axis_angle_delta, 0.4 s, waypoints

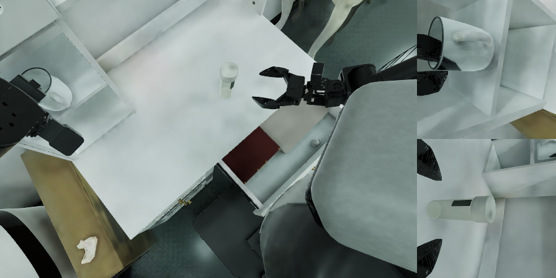R 381 -242 124, 82 47 -31, 50 -87 0, 91. L 673 299 350, 67 10 -74, -15 99 0, 11. Camera 195 137 865, 19 -17 -97, -67 -75 0

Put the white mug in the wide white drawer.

right position: 0.0 0.0 0.0; rotation: 0.83 -0.04 0.55 0.1; gripper: 9.2
left position: -9.3 -2.3 -0.5; rotation: -0.09 0.07 -0.99 6.2; gripper: 0.0
